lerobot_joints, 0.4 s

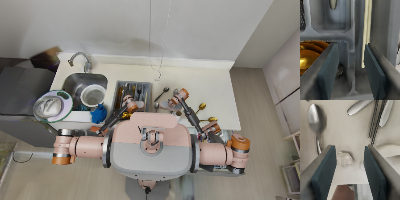R joints 134 -91 -126 -99 20 119 50, 403 -114 111, 28 5 -96, -9 -99 -8, 28. L joints -102 -100 144 -115 -1 116 -57, 386 102 95, 20 -17 -96, 0 -98 18, 26. Camera -189 10 1293, 49 1 -87, 5 -100 2
{"right_j1.pos": 133.7, "right_j2.pos": -90.8, "right_j3.pos": -126.3, "right_j4.pos": -99.1, "right_j5.pos": 20.2, "right_j6.pos": 118.9, "right_j7.pos": 50.1, "right_grip.pos": 36, "left_j1.pos": -102.4, "left_j2.pos": -99.9, "left_j3.pos": 144.5, "left_j4.pos": -115.1, "left_j5.pos": -0.9, "left_j6.pos": 115.5, "left_j7.pos": -57.3, "left_grip.pos": 33}

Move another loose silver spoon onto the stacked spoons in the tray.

{"right_j1.pos": 135.5, "right_j2.pos": -81.2, "right_j3.pos": -112.8, "right_j4.pos": -92.4, "right_j5.pos": 29.9, "right_j6.pos": 118.0, "right_j7.pos": 44.2, "right_grip.pos": 34, "left_j1.pos": -106.7, "left_j2.pos": -107.7, "left_j3.pos": 152.5, "left_j4.pos": -99.9, "left_j5.pos": -1.2, "left_j6.pos": 108.9, "left_j7.pos": -65.2, "left_grip.pos": 33}
